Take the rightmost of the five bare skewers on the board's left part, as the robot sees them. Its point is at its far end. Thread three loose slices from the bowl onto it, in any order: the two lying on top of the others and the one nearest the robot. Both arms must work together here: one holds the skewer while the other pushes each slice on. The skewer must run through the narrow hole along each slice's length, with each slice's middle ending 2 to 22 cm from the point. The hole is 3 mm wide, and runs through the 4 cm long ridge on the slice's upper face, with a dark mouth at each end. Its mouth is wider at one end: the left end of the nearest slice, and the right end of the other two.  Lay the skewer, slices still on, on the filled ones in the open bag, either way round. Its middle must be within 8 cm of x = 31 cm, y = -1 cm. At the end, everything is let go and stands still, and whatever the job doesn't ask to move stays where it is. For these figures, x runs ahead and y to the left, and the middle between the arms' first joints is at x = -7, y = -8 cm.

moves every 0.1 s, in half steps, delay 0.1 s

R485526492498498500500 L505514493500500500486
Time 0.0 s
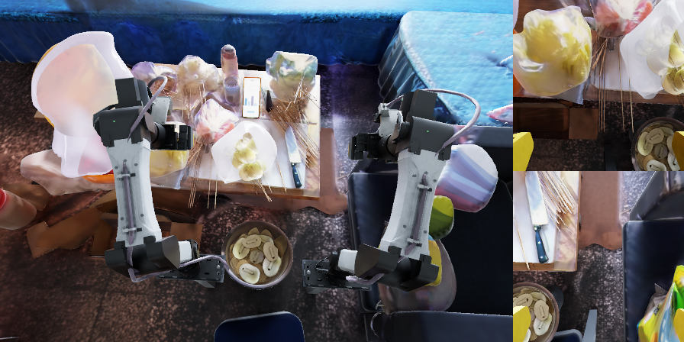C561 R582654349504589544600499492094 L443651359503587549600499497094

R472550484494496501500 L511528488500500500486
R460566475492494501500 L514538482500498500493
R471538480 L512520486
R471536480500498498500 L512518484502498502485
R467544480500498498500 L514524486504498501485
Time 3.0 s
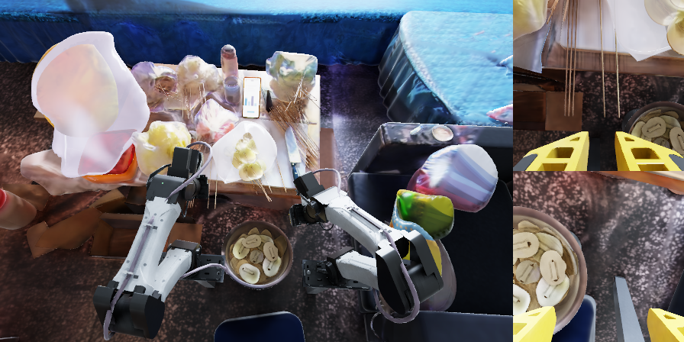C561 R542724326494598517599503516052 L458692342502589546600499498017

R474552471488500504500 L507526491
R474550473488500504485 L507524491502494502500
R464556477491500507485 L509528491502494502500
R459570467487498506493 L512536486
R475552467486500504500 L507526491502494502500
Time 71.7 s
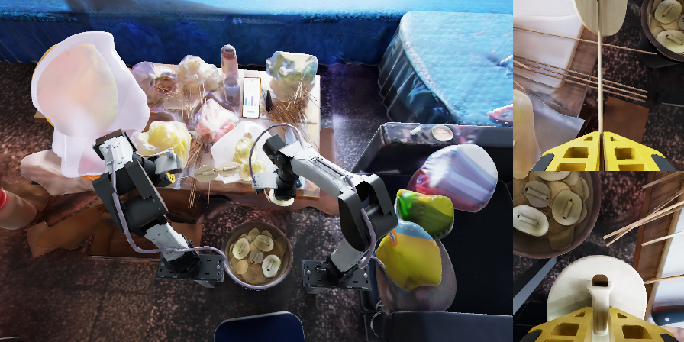C561 R524708346494600499498501600008 L433703354549587510521499402001

R515486581513470490492
R514486587513470490492
R514484599513470490492
R505492596511478490492
R496498587509484491492
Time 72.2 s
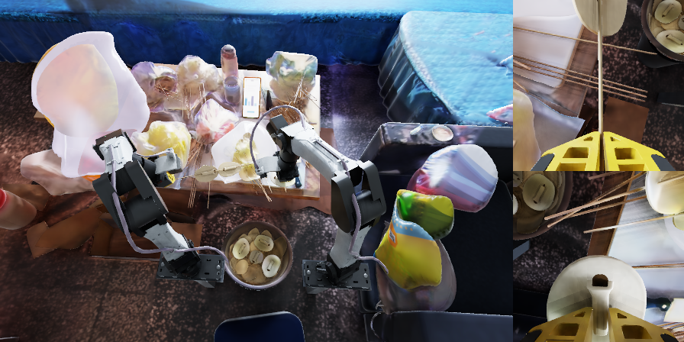C561 R525705362495600503482496598008 L433703354549587510521499402001

R490504576507492491492
R493504566505496493492
R500502546505498493492
R499502536505500493492
R494500531503500494492
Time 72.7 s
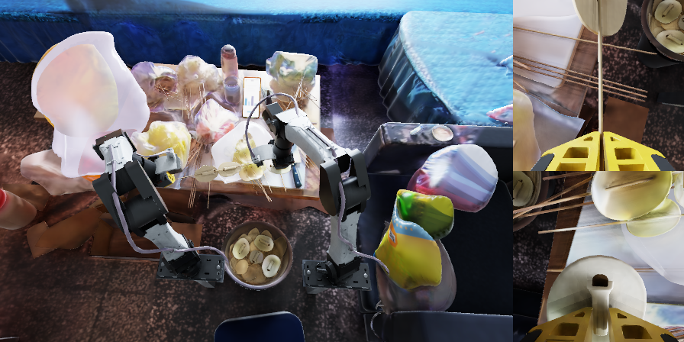C561 R522706371495600503478496598008 L433703354549587510521499402001

R488502532505500493492
R490504528505500493492
R493504521503500494492
R488502516503500494492
R484500512505502493492
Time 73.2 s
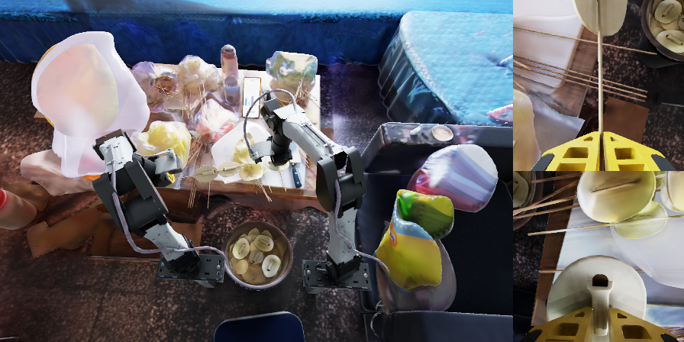C561 R520705373495600503478496597008 L433703354549587510521499402001

R481500509505502493492
R487502510505502493492
R496504513503504494492
R500504514503504494492
R500504516505504493492
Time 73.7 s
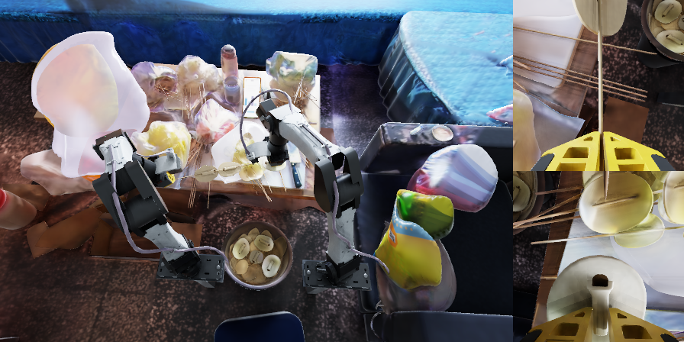C561 R518705373495600503477496597008 L433703354549587510521499402001

R500506516505502493492
R502506516505502493492
R502504512503502494492
R501502506
R499500504
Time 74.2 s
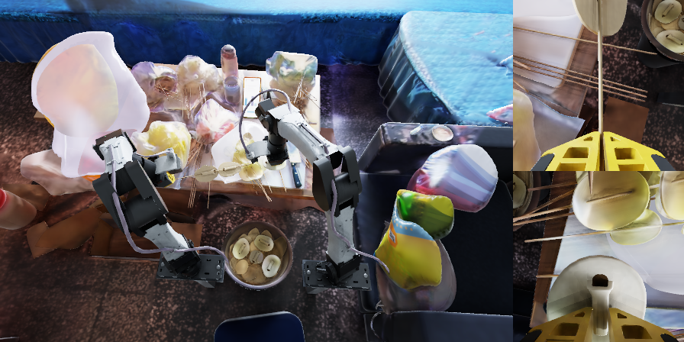C561 R518705374497600504478495598008 L433703354549587510521499402001

hold
hold
hold
hold
R492498497
R483498494
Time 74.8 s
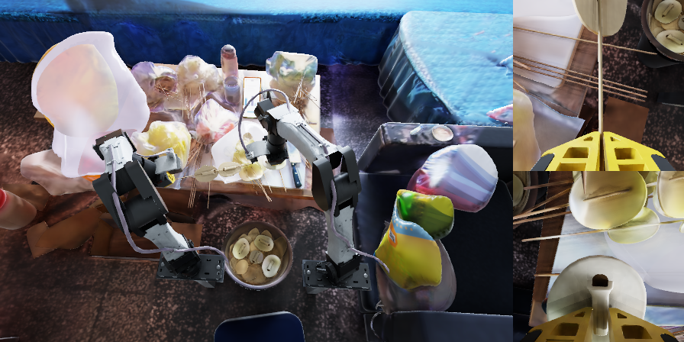C561 R518705374498600505479495598008 L433703354549587510521499402001

R477496491
R479498491
R485498492
R487498494
R487498492
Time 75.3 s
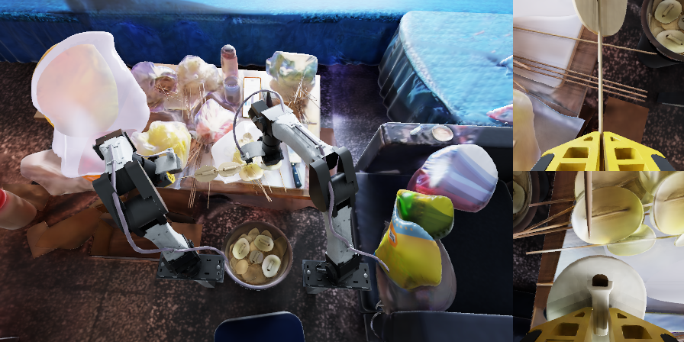C561 R514704373498600505478494597008 L433703354549587510521499402001

R485498492
R489500493
R495500497
hold
hold
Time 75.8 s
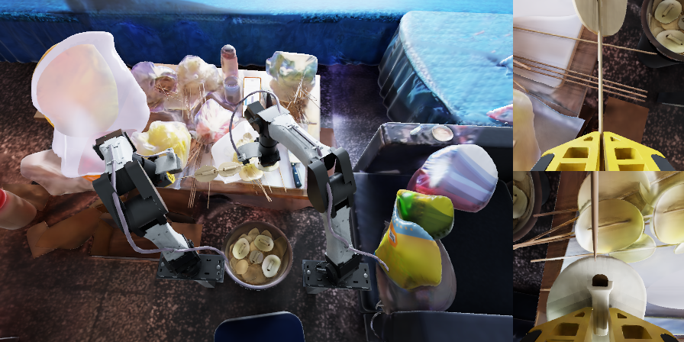C561 R511704372498600505478494597008 L433703354549587510521499402001

hold
R497498496498502502492
R491496493
R489494491499502504492
R489494493
R493496495
R495496497
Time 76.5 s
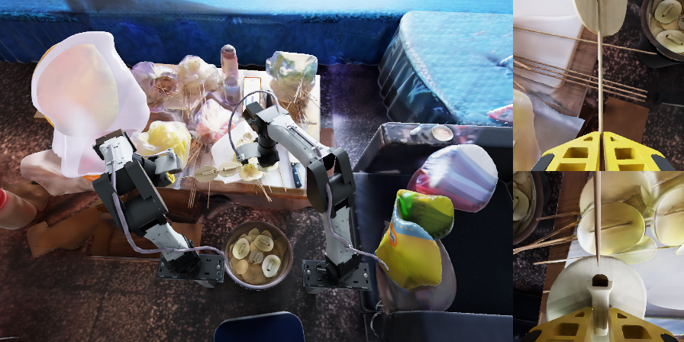C561 R511704371498600505479495598008 L433703354549587510521499402001

R495496497
R495496497
R495496497
R495496497
R498496498
R500496498
R500496500
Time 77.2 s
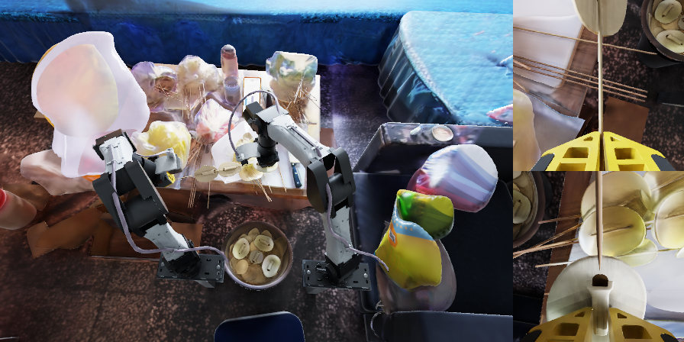C561 R510704371496600504479495598008 L433703354549587510521499402001

hold
R502496500
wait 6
R495494497
R491490495
R485490496
R479488497
R480490503
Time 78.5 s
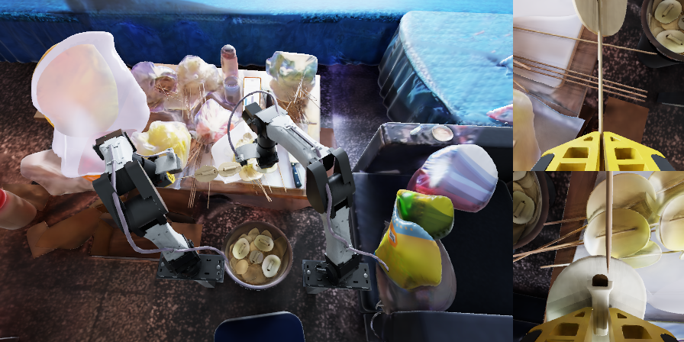C561 R509703370497600504479496598008 L433703354549587510521499402001

R482494500
R482496500
R484498500
R486502502
R488504504
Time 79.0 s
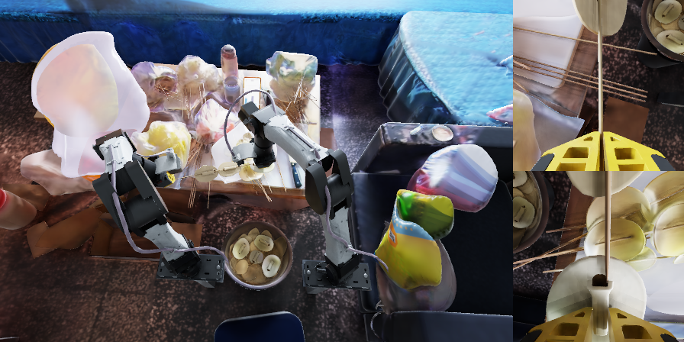C561 R507702369496600504480495598008 L433703354549587510521500402001

R488504504
R488504504
R488504504
R490506501
R492508499
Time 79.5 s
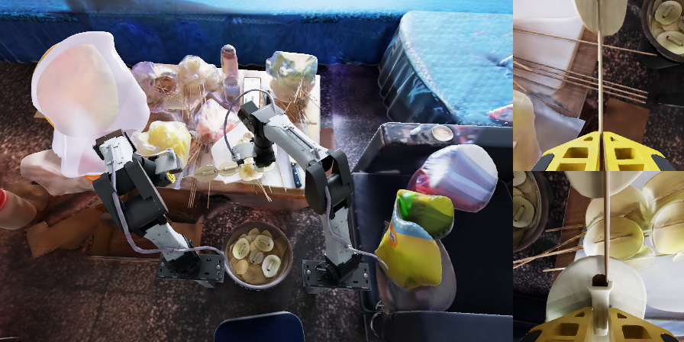C561 R507701370497600505480494598008 L433703354549586511521500402001

R494510499
R496508501
R498506500
R502506500
R504504501
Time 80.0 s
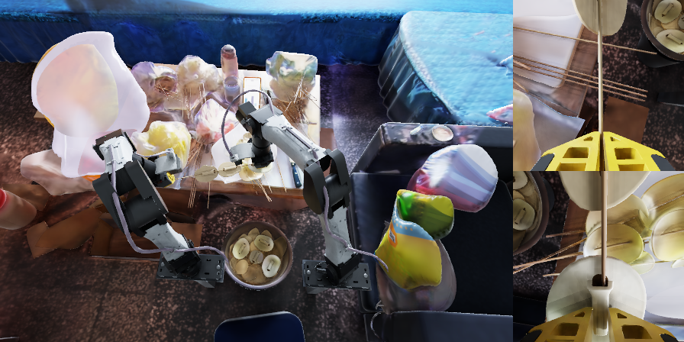C561 R505702369496600504479495598008 L433703354549587510521500402001

R504504501
R504504501
R504504501
R504504501
R504502501
R504502499
R504502501
R504502499
R496502499500500498509
R492502497
R486502498
R481498497502502498500
R475494495
